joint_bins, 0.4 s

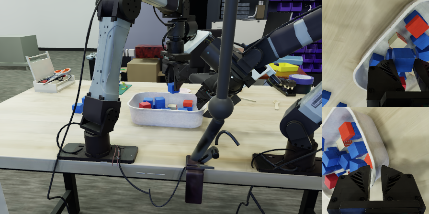R joints 64 59 27 -20 24 94, 193 -28 58, 62 32 -72, -40 -66 -64, 17. L joints -30 108 95 -77 -1 25, 308 70 107, 1 0 -100, -82 -57 -1, 29. Camera -547 22 349, 93 10 -36, 11 -99 0

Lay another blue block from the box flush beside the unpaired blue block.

128 128 128 128 128 128 43 149 121 122 127 127 94 50
